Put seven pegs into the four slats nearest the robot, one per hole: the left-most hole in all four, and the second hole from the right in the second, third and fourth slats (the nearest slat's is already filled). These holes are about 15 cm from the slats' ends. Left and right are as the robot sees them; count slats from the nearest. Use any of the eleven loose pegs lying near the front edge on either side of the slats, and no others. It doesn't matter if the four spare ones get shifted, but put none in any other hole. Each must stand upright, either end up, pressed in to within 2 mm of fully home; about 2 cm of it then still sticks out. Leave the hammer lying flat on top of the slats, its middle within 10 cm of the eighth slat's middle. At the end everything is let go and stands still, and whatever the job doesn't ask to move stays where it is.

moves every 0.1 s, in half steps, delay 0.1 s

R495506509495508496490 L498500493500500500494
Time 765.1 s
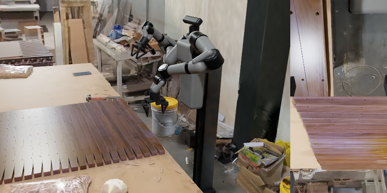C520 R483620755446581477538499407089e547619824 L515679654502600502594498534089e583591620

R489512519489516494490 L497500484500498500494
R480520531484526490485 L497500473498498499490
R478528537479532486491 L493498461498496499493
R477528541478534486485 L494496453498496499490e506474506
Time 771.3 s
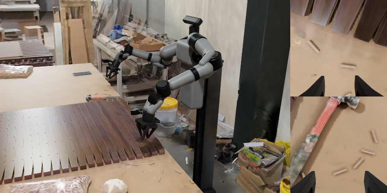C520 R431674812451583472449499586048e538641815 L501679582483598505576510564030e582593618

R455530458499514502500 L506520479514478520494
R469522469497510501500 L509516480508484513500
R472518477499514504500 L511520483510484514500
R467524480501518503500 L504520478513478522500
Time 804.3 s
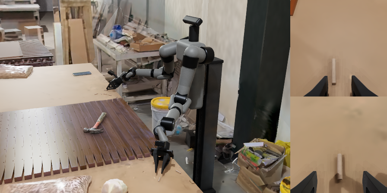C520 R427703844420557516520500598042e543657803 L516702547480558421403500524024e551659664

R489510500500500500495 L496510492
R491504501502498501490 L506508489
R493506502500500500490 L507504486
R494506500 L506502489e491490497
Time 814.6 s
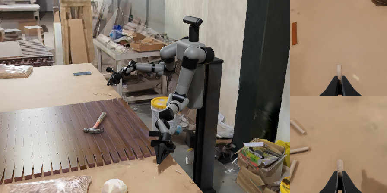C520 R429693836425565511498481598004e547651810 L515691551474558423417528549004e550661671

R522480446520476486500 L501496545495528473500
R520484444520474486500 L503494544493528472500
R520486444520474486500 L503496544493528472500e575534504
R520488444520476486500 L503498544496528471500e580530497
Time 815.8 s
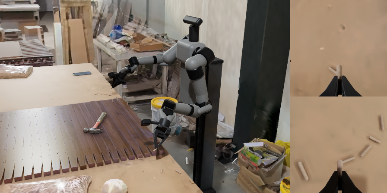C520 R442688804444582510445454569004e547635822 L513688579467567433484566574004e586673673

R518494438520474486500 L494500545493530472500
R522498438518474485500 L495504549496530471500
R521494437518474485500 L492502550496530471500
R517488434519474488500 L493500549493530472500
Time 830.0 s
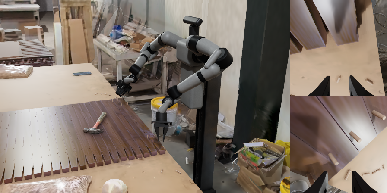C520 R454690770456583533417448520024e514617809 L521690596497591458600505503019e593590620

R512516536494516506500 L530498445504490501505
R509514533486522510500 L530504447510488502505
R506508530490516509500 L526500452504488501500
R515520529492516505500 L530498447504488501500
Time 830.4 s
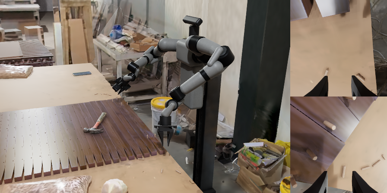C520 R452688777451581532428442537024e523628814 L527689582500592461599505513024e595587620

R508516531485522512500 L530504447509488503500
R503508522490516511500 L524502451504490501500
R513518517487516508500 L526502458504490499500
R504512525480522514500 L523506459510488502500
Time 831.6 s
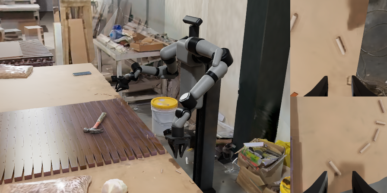C520 R449690795438573530478447582024e551659804 L538690559502598478592506539024e593590619

R491506537480530520500e527552425 L509514488512484502500
R491510531475528521500 L507514492510484502500
R488510532478528520500 L506516496510486502500
R489510536478528520500 L503516499512486502500
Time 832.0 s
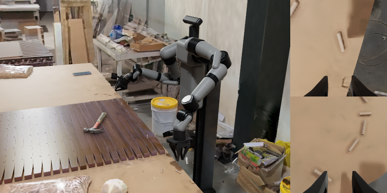C520 R447692803435568533503458591024e555667791 L540692556503599485587505549024e591593618

R487506531479528522500 L502516501512484502500
R489506526480530520500e490526409 L501516503511484504500
R490512516478528520500e484524396 L501516504509486503500
R488512509477528522500 L503514503510486502500
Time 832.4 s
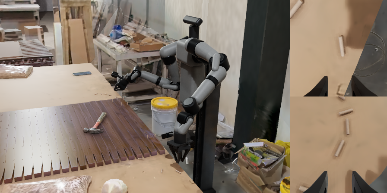C520 R445693810433563538527472592024e555672776 L540694556501600493581503558024e589596617

R492512505477528522500 L501512504510486502500
R494510504477528522500 L499512502508488501500
R494508504481526518500e472494411 L501512504506492500500
R494510500484522515500e468490412 L501512504504494501500
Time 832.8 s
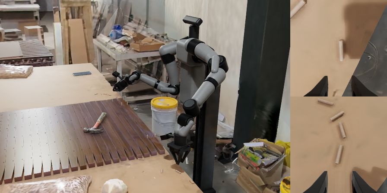C520 R443695811431558543547491588024e551674760 L539695556500600498577501564024e588598617

R491510497488512510500 L501512503
R491510497494504504500 L502512501
R494508504 L501512503
R494506504e486494480 L501512503
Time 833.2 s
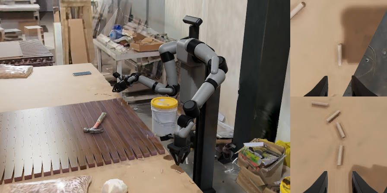C520 R442697811431557545554499584024e547672750 L539697557500600500576500565024e588599617

R496502505e488494481 L500508500
R496502499 L501506498
R497500497 L503504499
L503504497
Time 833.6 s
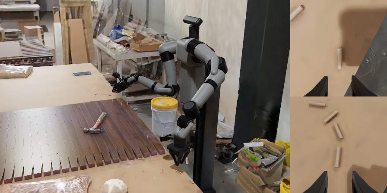C520 R442697812432557546555498584024e546672748 L539698557500600500575500566024e588600617

L503504497
hold
hold
hold
hold
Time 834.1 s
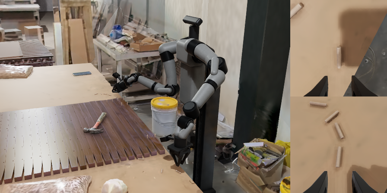C520 R442698812432557545554499584024e546672748 L539698557500600500575500566024e587600617

L499510502
L499520502
L499532502
L499536502
L501532504
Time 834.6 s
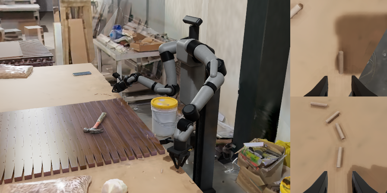C520 R442697812431557545554499584024e546672748 L539702557500600500574500567024e586603617

L499524504
L499516502
L500512500
L499510502
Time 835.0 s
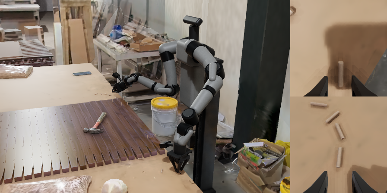C520 R442697812431557545554499584024e546672748 L539706557500600500574500567024e585607617

L499508502
L499506502
hold
L500504500
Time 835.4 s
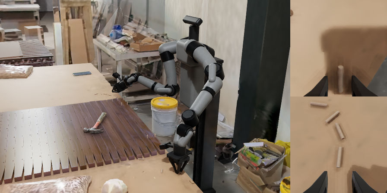C520 R442697812431557545554499584024e546672748 L539708557500600500574500567024e585608617

L500504500
L500504500500502500482
L502504501500502500482
L503504503501502498493
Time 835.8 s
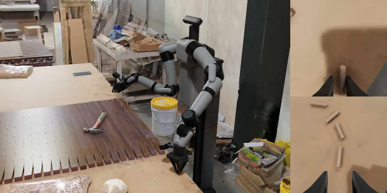C520 R442697812431557545554499584024e546672748 L538708557499600500574501567009e584608617

L503504503
L503502503
hold
L499492502
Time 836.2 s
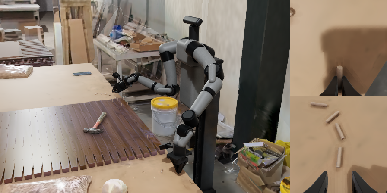C520 R442697812431557545554499584024e546672748 L539708557500600499575501566004e585608617

L499484502
L496478505500492500500
L493476508500482500500
L482476508499472502500
L478480509499464502500
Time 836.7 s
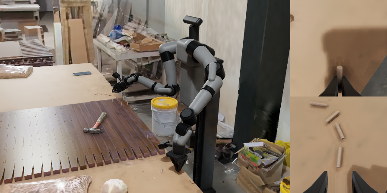C520 R442697812431557545554499584024e546672748 L538707559501600500569499572004e585606617

L478488513500462500500
L476490515499462502500
L470496519499462502500
L471500521501462503500
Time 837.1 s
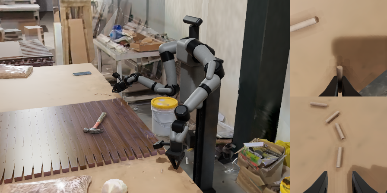C520 R442697812431557545554499584024e546672748 L535705561501600499546500589004e584605617

L474504518501464503500
L478504513499464502500
L480502508499462502500
L484498503499462504500
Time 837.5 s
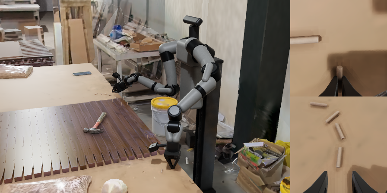C520 R442697812431557545554499584024e546672748 L532708565502600500520499598004e581608618

L490498498499476504500
L492500499501488503500
L496502499502494501500
L496502501
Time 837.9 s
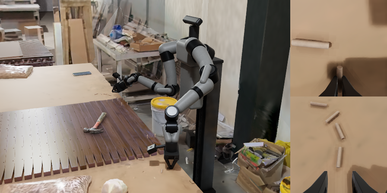C520 R442697812431557545554499584024e546672748 L531708565501600500506500600004e579610618

L494500500499498502516
L494500500499500502516
L496500499497500501511
L500500500500500500500
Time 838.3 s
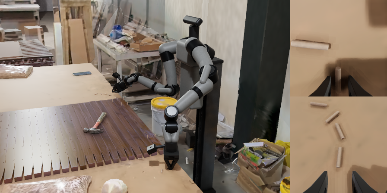C520 R442697812431557545554499584024e546672748 L530708565500600500505500600019e578610618

L500500500500500500500
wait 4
L500490500
L500482500
L499476497500498513500
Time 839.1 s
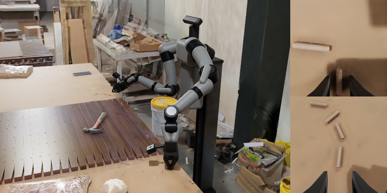C520 R442697812431557545554499584024e546672748 L530708565500600500505500600020e579609618

L506476496501498522500
L517474487498498529500
L525480490499498533500
L529482489500498534500
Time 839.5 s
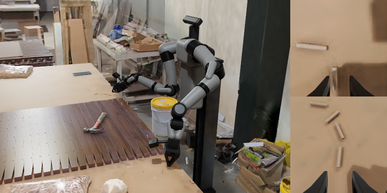C520 R442697812431557545554499584024e546672748 L528703566481598502505499600020e586604617

L531486490500498534500
L534490493500498534500
L531490496500498534500
L530490494500498534500
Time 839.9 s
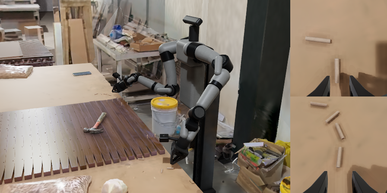C520 R442697812431557545554499584024e546672748 L531700566455589503505499600020e594598617

L528490493500498534500
L528494493500498534500
L527496495501498532500
L522500499503498533500
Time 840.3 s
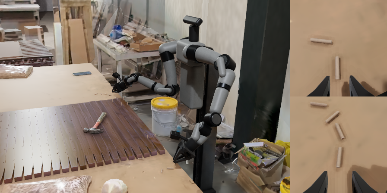C520 R442697812431557545554499584024e546672748 L534698565432574503505500600020e597598618

L520502499502500535500
L510510502502500524500
L502518507502500511500
L492508504502500507500
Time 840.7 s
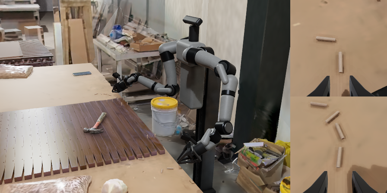C520 R442697812431557545554499584024e546672748 L538699565420559503504500600020e597605618

L488500498
L493498495
L497498497
L499498497
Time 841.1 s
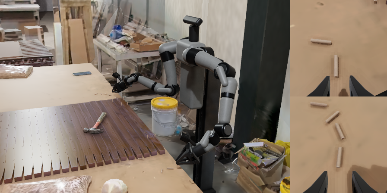C520 R442697812431557545554499584024e546672748 L537700566418557504504499600020e597607618

L499496497
L499496497
L499496497
L499498497
L499498497
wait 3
R492508504 L492506499
R487514508 L484510498
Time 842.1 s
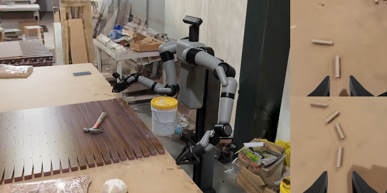C520 R442698812431557545554499584024e545672748 L536700565418557503504500600020e597608618

R478520513 L478516501
R473516516 L480520503
R476512513e474492497 L482516502
R481508512e477490494 L487512502
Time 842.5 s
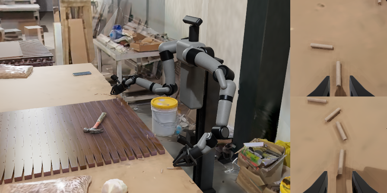C520 R438703814432558545554499584024e542671749 L533703565418557504505499600020e596611618

R486508510 L490512498
R489510502 L491508497
R493508508 L492508499
R493506508500498500500 L496508501
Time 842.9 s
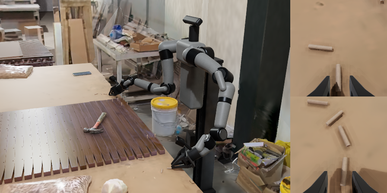C520 R435705815431558544554500584024e539670749 L531705565418557504505499600020e595614618

R495502507 L496506499
R497502508e492496493 L496506499
R496504505e491494490 L498506499
R497504501 L499506502
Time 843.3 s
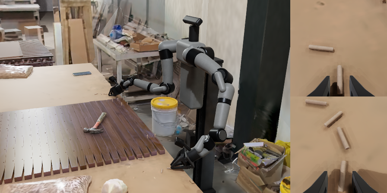C520 R434706817431557544554500584024e537669749 L531706565418556504504500600020e595615619

R499506497 L498506499
R501508498 L498506499
R503510499 L499508502
R503510497500500500482 L501508503499500497486
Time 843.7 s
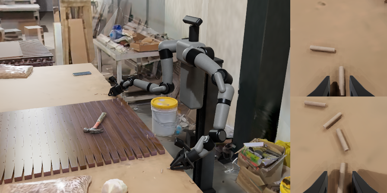C520 R434706816430557544553500584024e537669748 L530706564417556503504500600020e595616619

R503510497500500500482 L499506502499500497486
R503508499499500497493 L500504500501500498495
R503506499
R504508499
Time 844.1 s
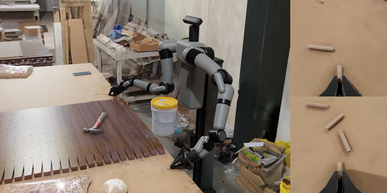C520 R433706816430556544553500585004e537669748 L530706565418557503504500600004e595616619

R506508500
R504506499
R502504501
R502504501
R502504501
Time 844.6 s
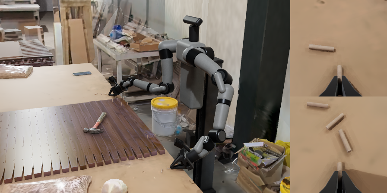C520 R433706816430556544553500585004e537669748 L530706565418557503504500600004e595616619

R502504501
R503504499
R503504499
R502504501
R502504501
R502504501
R503504499
R503504499
R503504499
R502494501 L501494503
R502484501 L501486503
R503466497509490493500 L497466501493506495500
R501448496515480488500 L497454503486512491500
R501442492520474486500 L489440502479516488500
